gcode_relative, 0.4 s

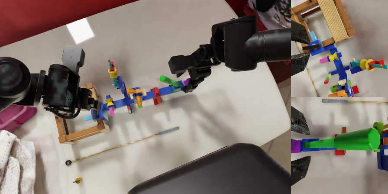R 371 -191 125, 2 28 -96, 100 -7 0, 47. L 360 154 239, 2 -7 -100, -41 -91 5, 20. Camera 168 29 942, 23 -8 -97, -33 -94 0

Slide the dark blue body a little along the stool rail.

T1 G91 G1 X-0.4 Y0.3 Z-0.6 A0.0 B0.0 C0.2 S48.3
T2 G91 G1 X-4.2 Y1.9 Z-12.6 A2.1 B0.8 C1.3 S19.7
